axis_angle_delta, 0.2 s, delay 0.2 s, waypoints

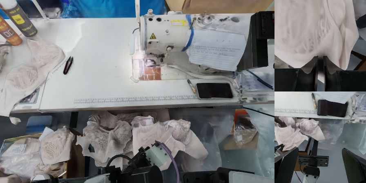R 275 -289 298, 45 2 -89, 3 -100 -1, 87. L 89 -34 -47, 44 -53 -73, -78 -62 -2, 9. Camera 79 14 575, 43 -4 -90, -5 -100 2

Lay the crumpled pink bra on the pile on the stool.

right position: 0.0 0.0 0.0
left position: 2.0 0.1 -2.2; rotation: -0.85 -0.36 0.39 3.6; gripper: 0.0
